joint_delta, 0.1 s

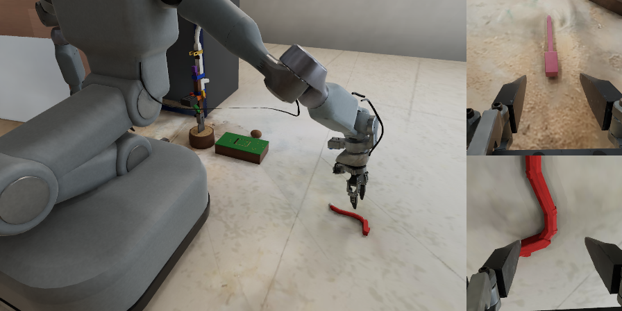R joints -78 31 27 54 -37 5 -54, 169 -760 76, -8 -26 -96, 95 -31 1, 63. L joints 5 -33 117 -62 -59 -45 12, 290 365 44, 29 -61 -74, -92 -40 -3, 51. Camera -670 -640 755, 76 33 -56, 40 -92 0

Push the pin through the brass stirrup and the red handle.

R569530464421467531517476 L500500499500500500500499
